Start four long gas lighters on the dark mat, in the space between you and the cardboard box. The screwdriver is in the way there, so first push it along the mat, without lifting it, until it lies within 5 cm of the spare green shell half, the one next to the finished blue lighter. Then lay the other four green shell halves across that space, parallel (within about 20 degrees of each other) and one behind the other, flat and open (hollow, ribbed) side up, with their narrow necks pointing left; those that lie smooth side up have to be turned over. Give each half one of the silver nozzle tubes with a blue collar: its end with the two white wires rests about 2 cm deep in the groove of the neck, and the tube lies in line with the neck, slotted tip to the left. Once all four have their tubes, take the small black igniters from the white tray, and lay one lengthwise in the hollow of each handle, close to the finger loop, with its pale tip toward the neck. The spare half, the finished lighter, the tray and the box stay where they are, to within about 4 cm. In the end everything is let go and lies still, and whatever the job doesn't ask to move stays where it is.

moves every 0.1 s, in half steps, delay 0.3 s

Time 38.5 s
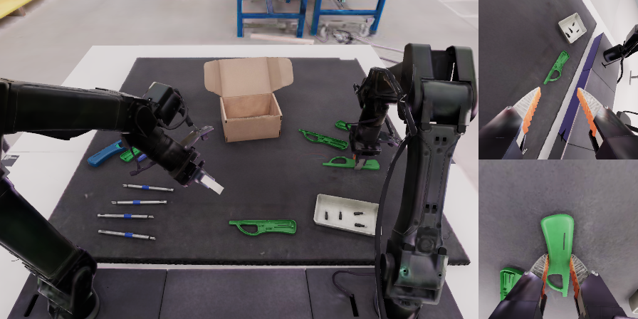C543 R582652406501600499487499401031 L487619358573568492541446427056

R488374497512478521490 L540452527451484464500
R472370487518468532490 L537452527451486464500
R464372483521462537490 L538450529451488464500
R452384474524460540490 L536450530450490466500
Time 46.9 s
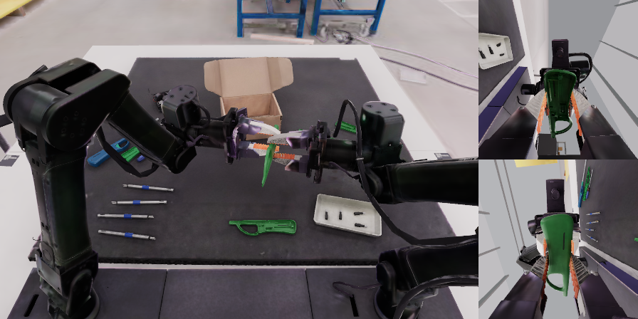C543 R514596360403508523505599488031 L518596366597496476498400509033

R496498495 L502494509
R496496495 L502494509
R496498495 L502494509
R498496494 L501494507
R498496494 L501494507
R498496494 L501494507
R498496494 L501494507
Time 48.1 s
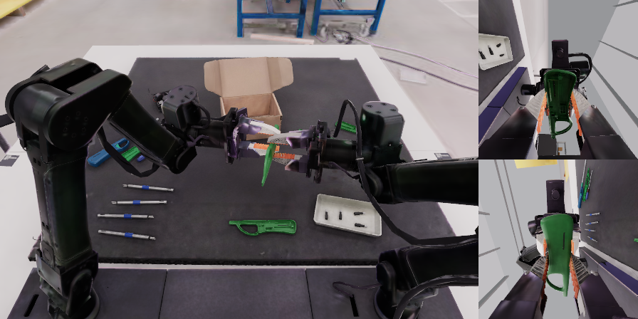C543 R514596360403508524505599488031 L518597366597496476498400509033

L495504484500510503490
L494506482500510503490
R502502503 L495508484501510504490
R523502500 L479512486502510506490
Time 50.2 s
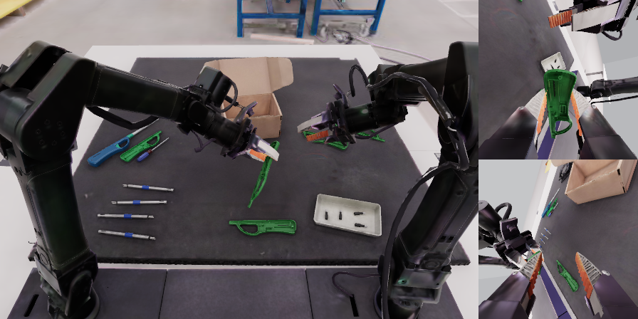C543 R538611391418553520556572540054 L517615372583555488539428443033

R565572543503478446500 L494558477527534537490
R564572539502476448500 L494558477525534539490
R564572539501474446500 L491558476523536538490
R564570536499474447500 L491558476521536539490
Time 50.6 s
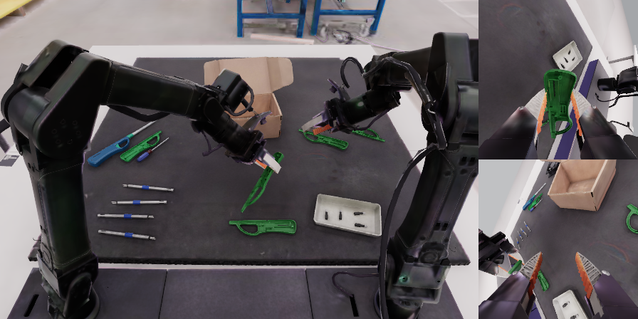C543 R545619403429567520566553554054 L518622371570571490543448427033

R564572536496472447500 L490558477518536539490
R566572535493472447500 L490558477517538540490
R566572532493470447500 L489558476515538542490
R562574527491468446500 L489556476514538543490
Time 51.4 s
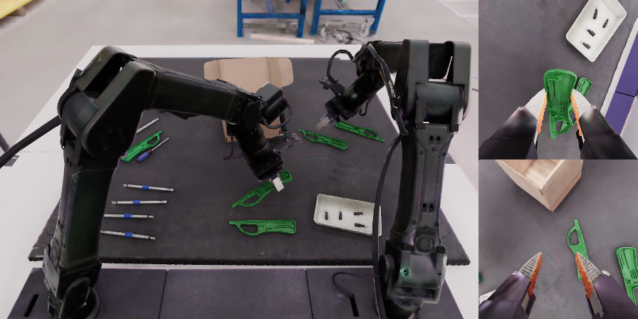C543 R560633428459589520562512577054 L522635372538593500530487405033

R536566481479480463500 L476542473497528535490
R533564487481480466500 L483538475498528532490
R528568478479484471500 L484544470496530537490
R525564470479488473500 L480544468494530538490
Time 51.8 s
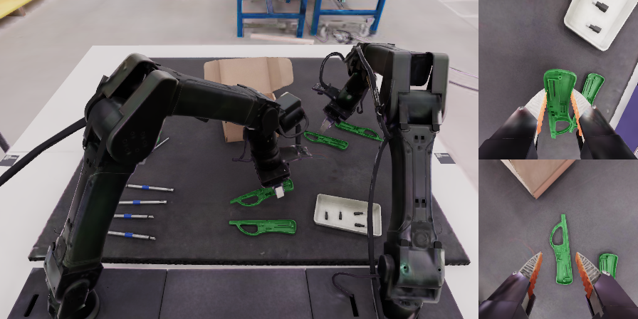C543 R563639434471594517554501584054 L523640372524597503519499402033

R521556468479490476500 L481540469495528535490
R519548472481494479500 L477540467492524532490
R519544472482496484500 L475536469490520529490
R519542469482500486500 L479534471487516526490
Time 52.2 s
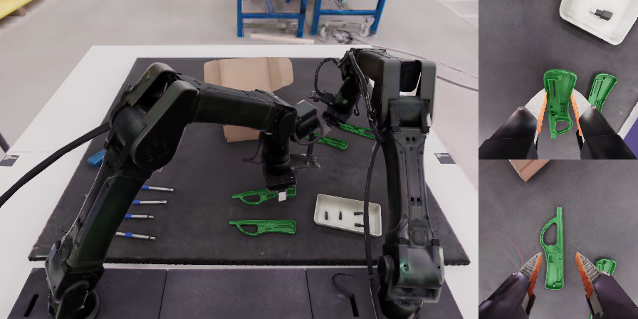C543 R565646435478597514547498588054 L525644373512599507507506400033

R519540472483500488500 L478530469486514521490
R519536472483502488500 L477530467486510518490
R519534472483502488500 L478530466484508515490
R519532472483502488500 L482532468484506512490
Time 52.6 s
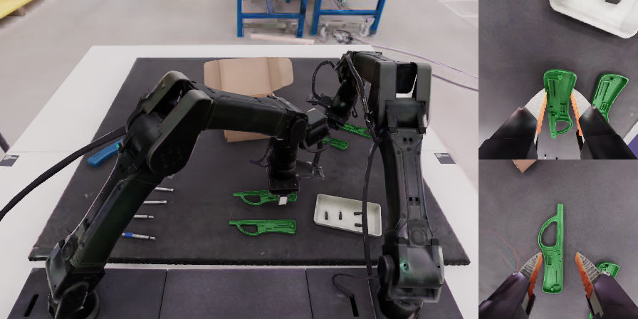C543 R565647435480597513545497589054 L525647373505600508501508400033

R519530472483502488500 L482530468484506512490
R517530474484502490500 L482524468484506512490
R515526473484500490500 L482518468486506511490
R511516476487500493500 L482518468485506510490
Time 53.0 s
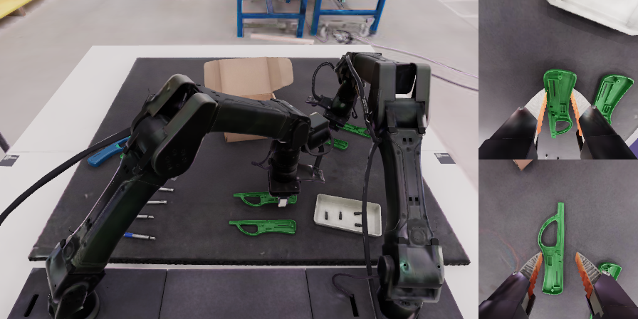C543 R565648436481597513545497589054 L525649372503600508500508400033

R508506484492500496500 L480518468485506510490
R503500490 L480518468485506510490
R500498497 L481518469485506510490
L485516474487504510490
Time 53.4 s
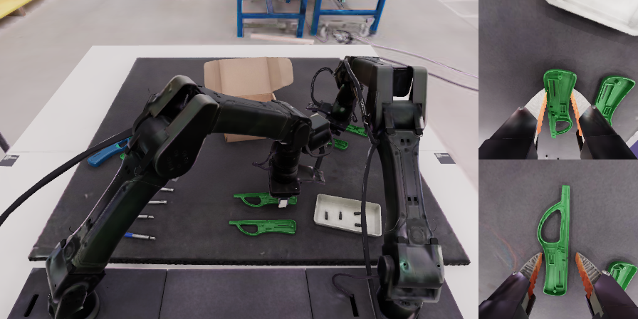C543 R567652432485599506546501589054 L525649372503600508499508400033

L489512480489502506490
L497504487493500501490
L503496495
L504496499
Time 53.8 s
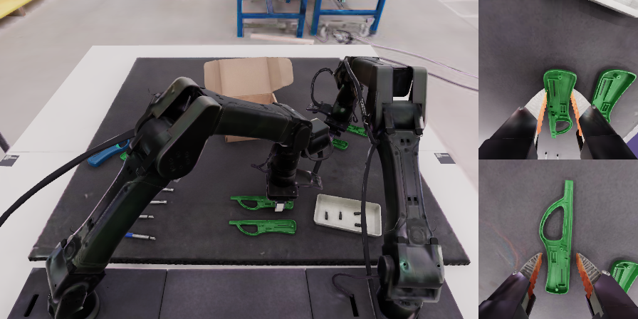C543 R567652432485599506546502589054 L522652369497600504497504400033

L503496500
L501496502
L501496502
L500496503
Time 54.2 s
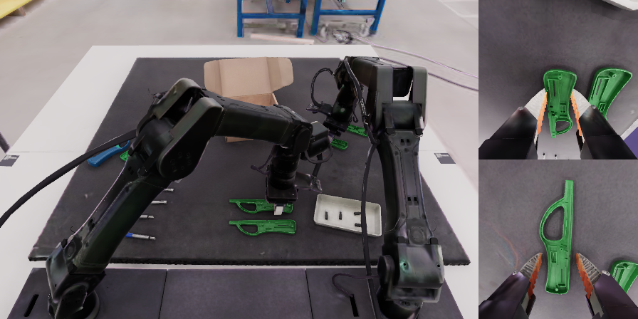C543 R567652432485599506545502589054 L522652368498600502497502400033

L500496503
L500496503
L500496503
L500496503
L502494503
L504494505
L504494505
R498498501501500502460 L504494505502500499522
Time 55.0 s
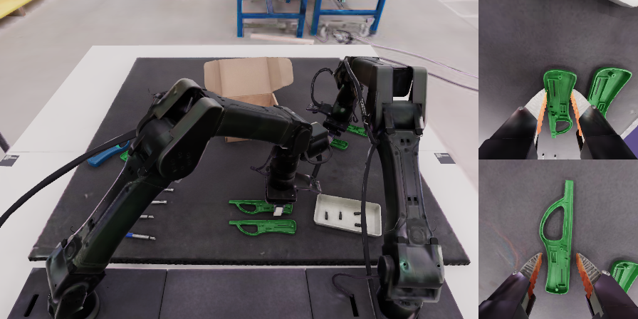C543 R567652432485599506545502589054 L522652368497600501497501400033

R498498501501500502460 L504494505502500499522
R500498500500500500466 L504494505502500499519
R498496501500500500470 L504494505
R498498501500500500470 L504494505
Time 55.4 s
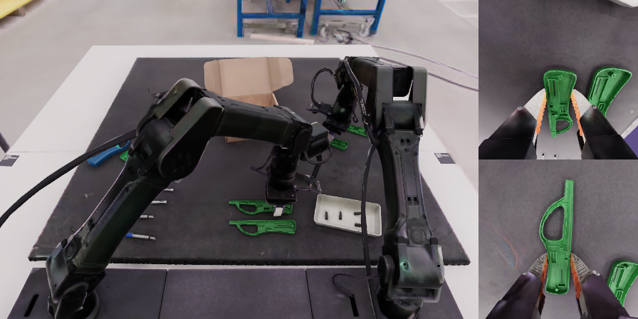C543 R567652432485599506545502589031 L522652368497600501497501400053

R498498501500500500470 L504494505
L505494503
L505494503
L502494503
hold
R498476501 L498478501
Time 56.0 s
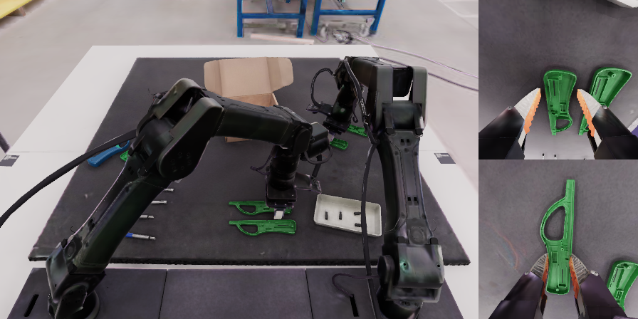C543 R567652432485599506545502589031 L522652368498600502497501400053

R497456502 L501456502
R487438490501496502490 L483438495
R475432474500492500490 L462430487
R456444448498486501490 L430442476498504504500
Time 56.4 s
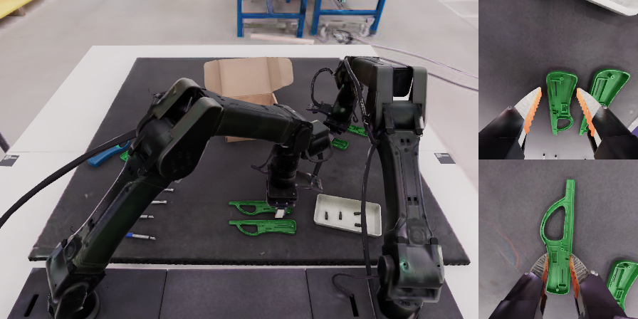C543 R567650432485599506545502589031 L524650369499600502497502400053

R440446438500482500490 L407462469497504505500
R433454438506482501490 L395488471495504507500
R434464453511482501490 L404502479495504504500
R438474457513482500490 L414506481498506501496
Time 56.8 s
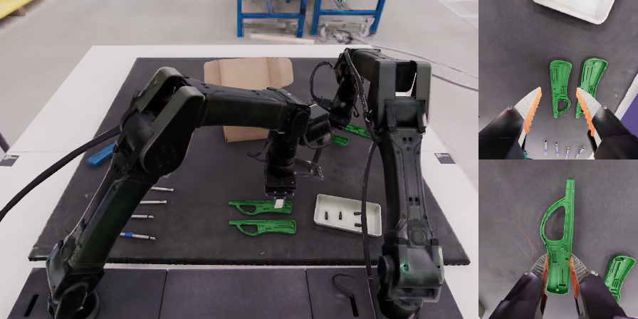C543 R563644424485599500541506591031 L517639366500600503496503400053

R439480462514484502490 L420504482500506497500
R438482460514484502490 L421502481502508496500
R438482460514484502490 L421500481502508496500
R436484461514484502490 L421502481500508497500
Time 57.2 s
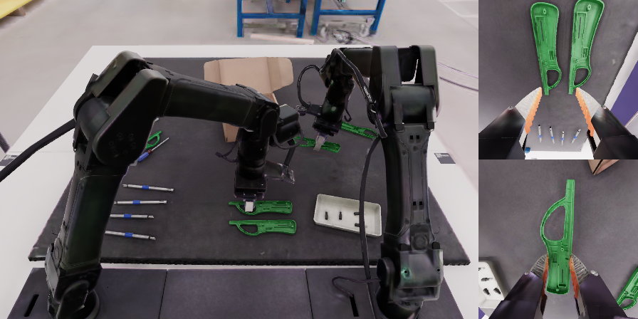C543 R553642413485599497532507594031 L501638362497600500495500400050

R438486460515484503490 L420506479500508497500
R438494457512486503490 L417508479499508498500
R438496457512486503490 L416510477498508497500
R438500460512488503490 L417510476498508497495
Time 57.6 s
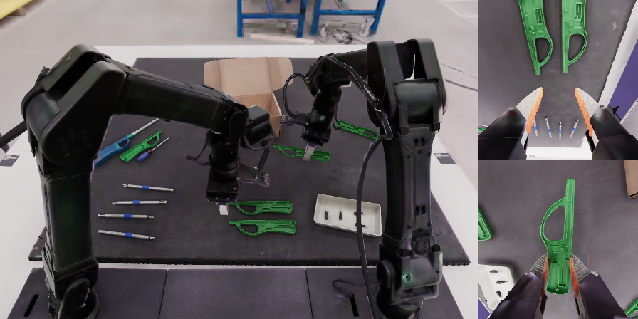C543 R543641402486599497522506597031 L488637359498600501494501400050

R438502457511488504490 L418514473498508497495
R438504457511490504490 L419516472498508497500
R436506458512490506490 L418518471496508498500
R437512466512492506490 L418518471496510498500
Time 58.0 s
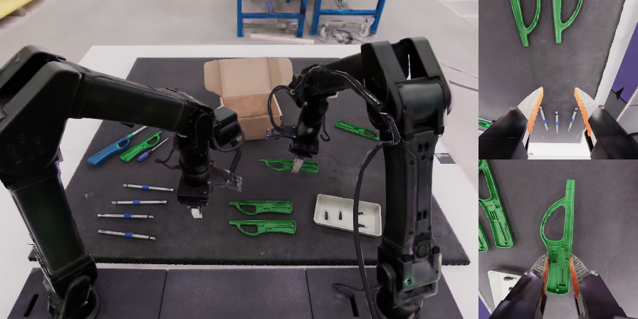C543 R534643392486599495512506599031 L473637356498600502493501400046

R438518473512494506490 L418518471496510498500
R449522490511496507490 L418518468496512498500
R458524502509498505490 L418518468496512498500
R470522514509502505490 L418520468496512498495
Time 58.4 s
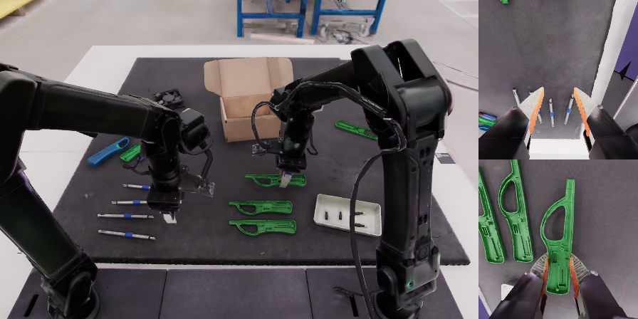C543 R524647383486599495503506600031 L459637353498600502493501400045

R477526513505504503490 L423522467494512499495
R486528508502504503490 L446520471493512498500
R491526505 L459524474493514498500
R494522502 L462528474493512498500
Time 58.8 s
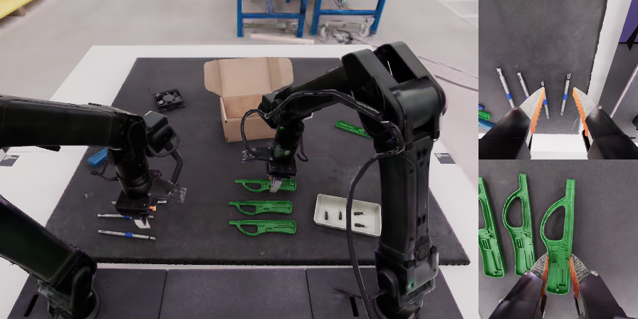C543 R520648383484599499500501600031 L445638350499600502492502400041

R494520499 L462530474493510498500
R494520499 L467528478493510498500
R496520498 L484522482495510497500
R498518497 L492526486495508497500
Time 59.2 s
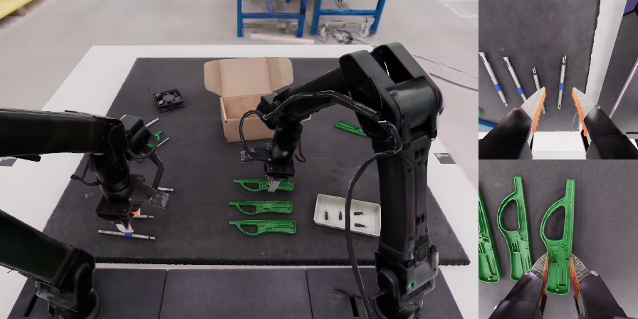C543 R519649384484599499500501600031 L438640348499600501490501400041

R498512497 L497530487495506497500
R496504498 L497534487495504497500
L497536487493504498500
L497538487493504498500
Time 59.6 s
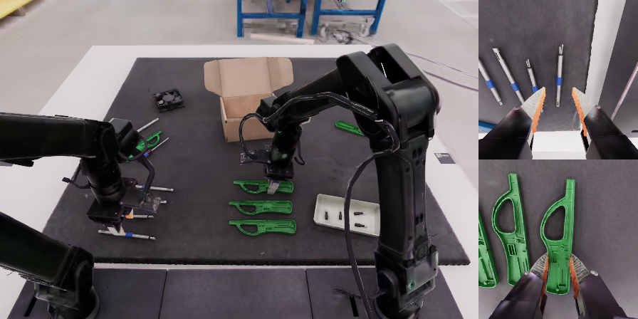C543 R519651383484599499502501600031 L435641348499600502488502401041

L496540485492502499500
L496534482492502499500
L499528483492502499500
L499524480492502499500
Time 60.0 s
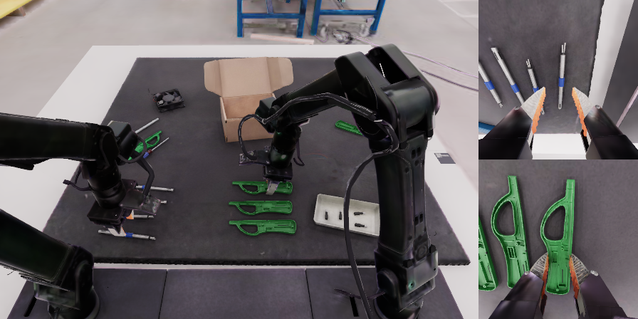C543 R518651384483599499502501600031 L435644349499600503487503401041

L499524480490502497500
L498524478489502499500
L499522476489502499500
L499518480492500499500
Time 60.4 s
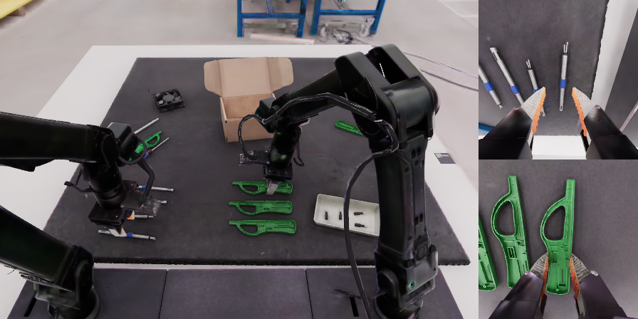C543 R518651384483599499502501600031 L435644350499600504486504401041

L501510489
L502504496
hold
hold
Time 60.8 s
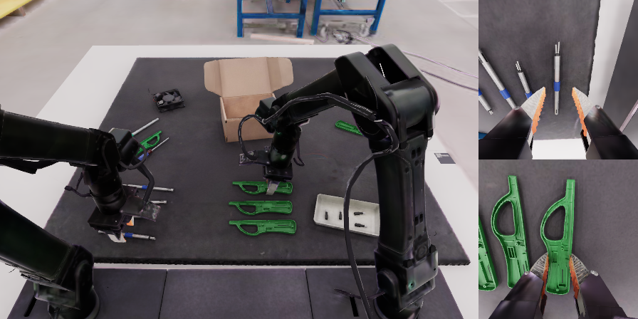C543 R518652383483599499502501600031 L435647347500600500486500401041

hold
R500500500500500500522
R500500500500500500522
R501500502500500500519
R500500500
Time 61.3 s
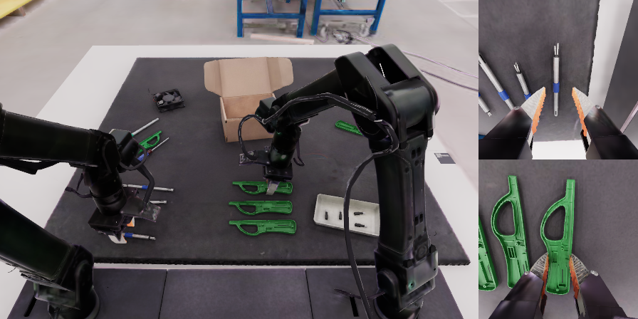C543 R518652383483599499502501600032 L435647347500600500486500401041

R501500502
R500500500
R501480502
R501460504
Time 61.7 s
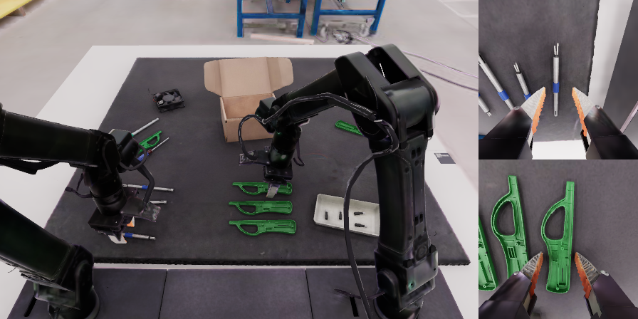C543 R518652383483599499502501600051 L435647347500600500486500401041

R512438511502508499500
R521416524503514500500
R539416543507520502500
R556424555510526503500
R572440563508530501506
R574454561508530501506
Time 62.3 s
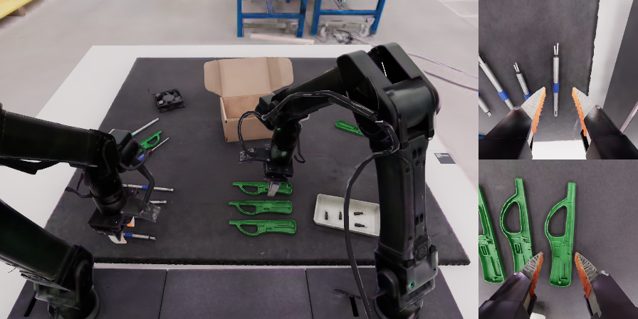C543 R520647384484599497505503600051 L435647347500600500486500401041

R571458564508528501505
R569464565508528501500
R569468565508528501500
R571476564506528501500
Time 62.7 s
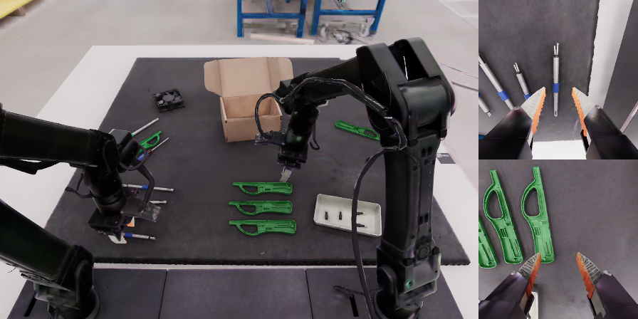C543 R531643393483599502519501598057 L435647347500600500486500401041

R573486560503528500500
R574490558503528500500
R574488558501530502506
R574486558502530503506
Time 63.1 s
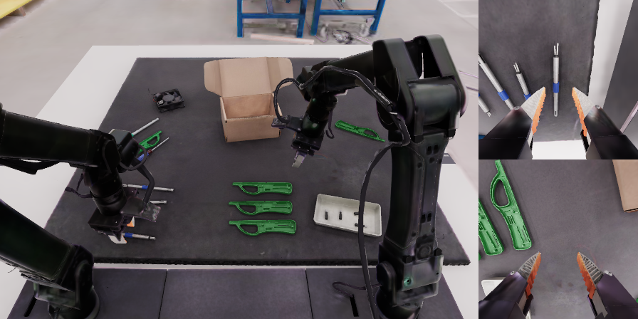C543 R541640402483598508533498595058 L435647347500600500486500401041

R573486560502528503505
R573486557502528503500
R570488557502528503500
R570486557502528506500
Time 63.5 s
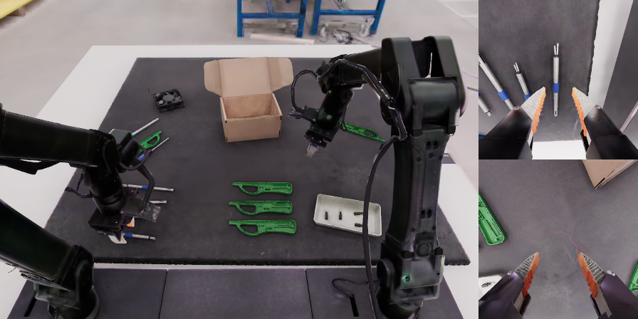C543 R552639411483598512546497589064 L435647347500600500486500401041

R572488555502530506500
R572488555502530506500
R572488553502530506506
R572488553501528507506
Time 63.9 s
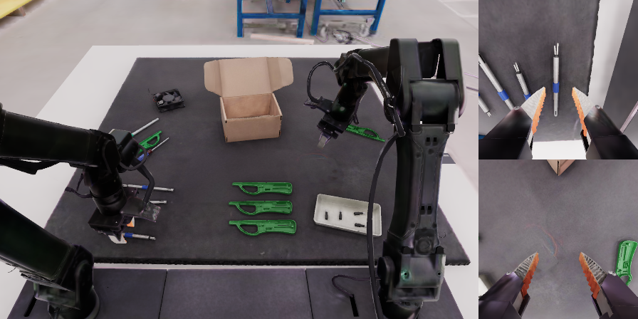C543 R563639421484597516557496582065 L435647347500600500486500401041

R572488553501528507505
R574488551501530507500
R573494547499530508500
R573496547499530508500
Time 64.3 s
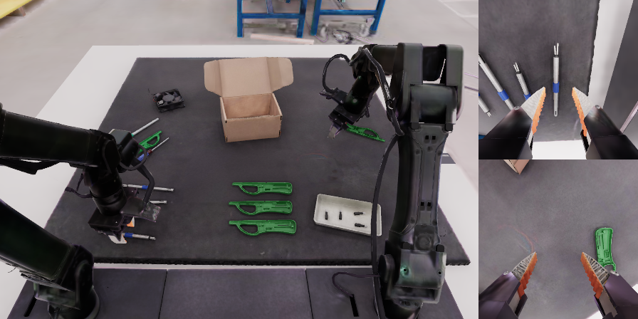C543 R573638430484596521568495573071 L435647347500600500486500401041

R567512546499530508500
R561524538497528510500
R542522521496522508500
R528528513496520508506
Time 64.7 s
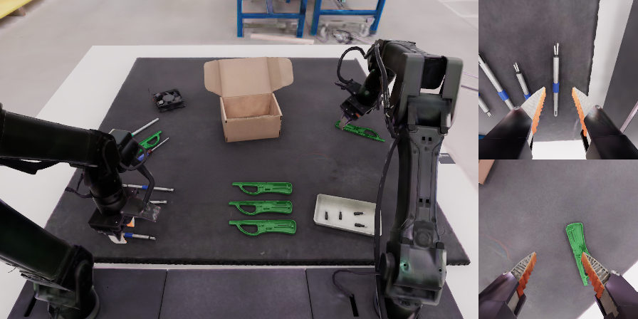C543 R584638440484595526577496563072 L435647347500600500486500401041

R520526509498518507506
R518524516502516506500
R521518517504514505500
R522516518507512502500
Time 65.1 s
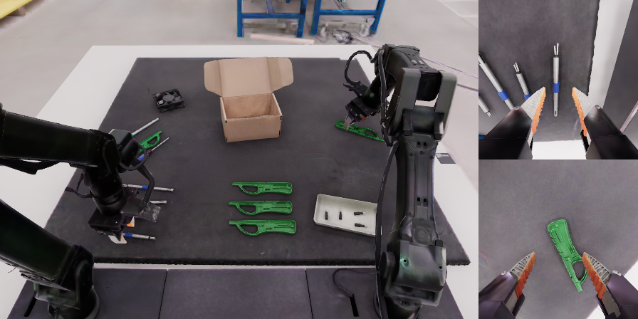C543 R588644443483595525583500556077 L435647347500600500486500401041

R522512521508512501500
R520514522508510501500
R519518518506510501500
R518522516506508501500
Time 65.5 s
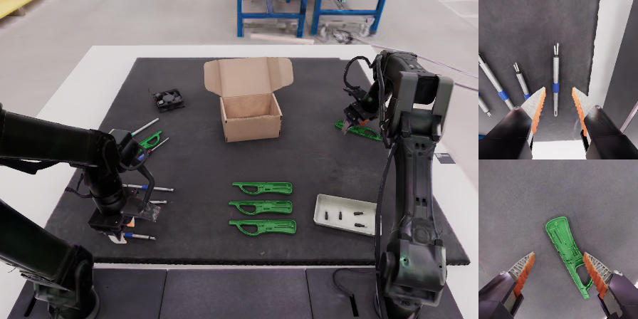C543 R589647443483596524585502553077 L435647347500600500486500401041

R518524514506508501500
R518520514506506501500
R518514514506506501500
R518506514506506501500
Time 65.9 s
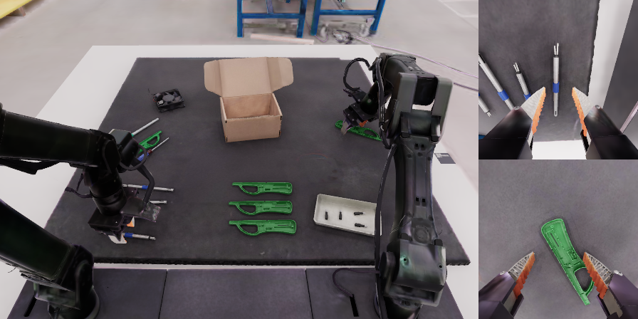C543 R589650444483595525586502551077 L435647347500600500486500401041

R518504514504506499500
R518504514504504499500
R518502514504504499500
R518498514507504499500
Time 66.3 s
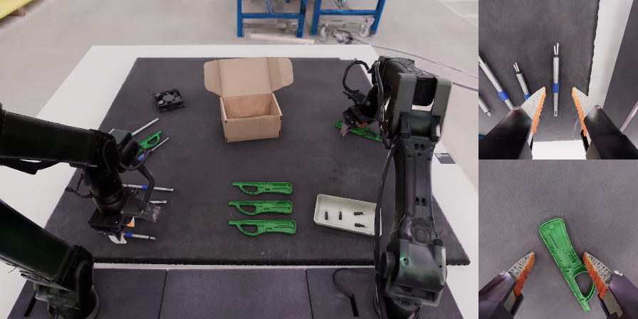C543 R589651444482595525586503551077 L435647347500600500486500401041

R516498508504504499500
R512498506
R505498503
hold
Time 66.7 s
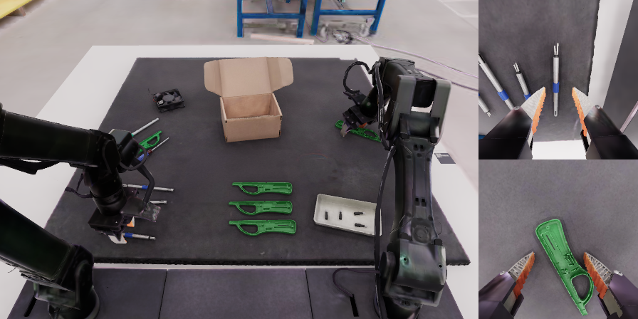C543 R590652445483595526587502550077 L435647347500600500486500401041

hold
hold
hold
hold
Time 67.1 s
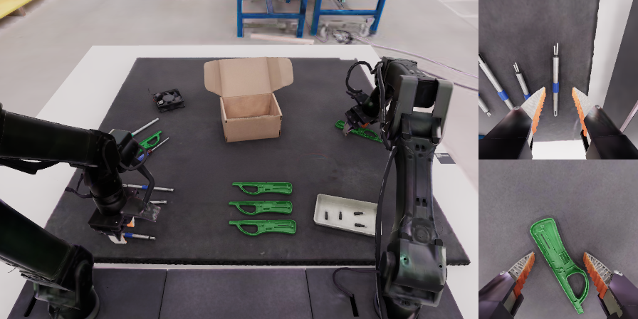C543 R591651445483595527587501549078 L435647347500600500486500401041

hold
R497500500500500500460
R497500500500500500460
R497500500500500500460
R499502496497500500461
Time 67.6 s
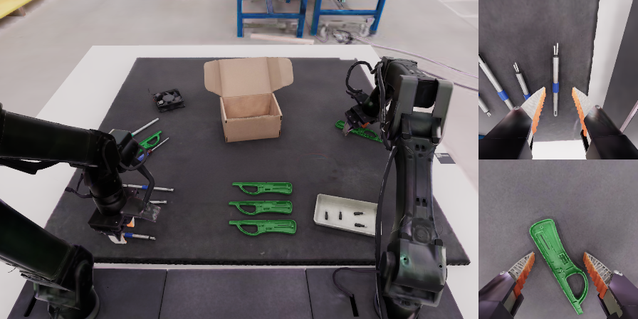C543 R591651446483595527587501549059 L435647347500600500486500401041

R499502496497500500469
R499502496497500500469
R499502496497500500469
R500502497
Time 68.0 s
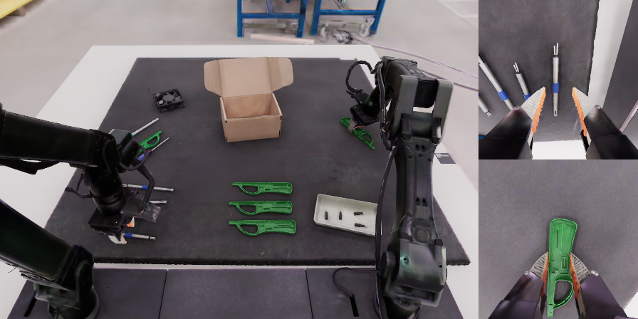C543 R591651446483594528587501549032 L435647347500600500486500401041

hold
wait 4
R500480497
R500460497
R487442490497514500490
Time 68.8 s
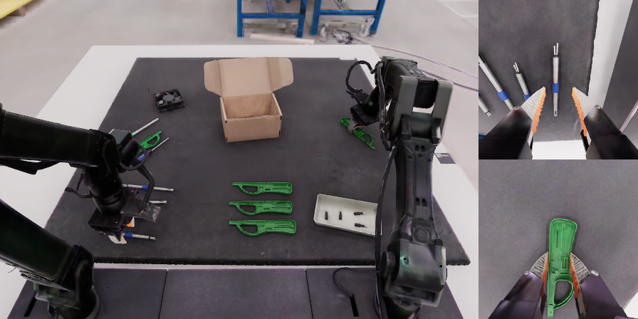C543 R591651446483595528587501549032 L435647347500600500486500401041

R474434480494528499490
R455446462489542499490
R435430460493548495490
R425420470502550493490
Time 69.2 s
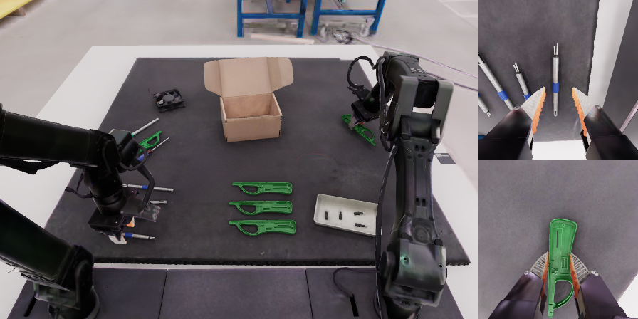C543 R591650444484595526590504543031 L435647347500600500486500401041

R428426480508554491490
R439436484513558490490
R445446482513560490490
R445448479513562490490
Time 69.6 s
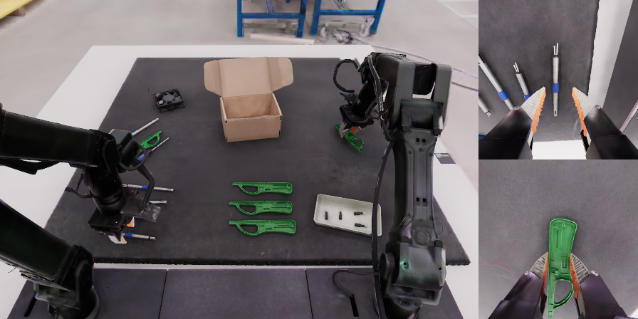C543 R578646434488598516597508523031 L435647347500600500486499401041

R441446480514562489490
R440446479514562489490
R440448476515562490490
R443452473517562489490
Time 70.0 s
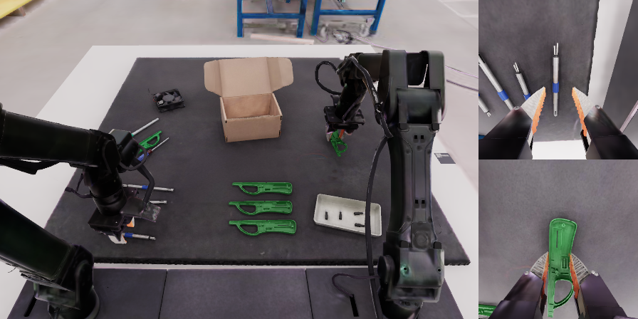C543 R567646427497599514600504496031 L435647347500600499486499401041

R444458471517562489490
R444460471517564489490
R442462469518564488490
R443466466520564489490
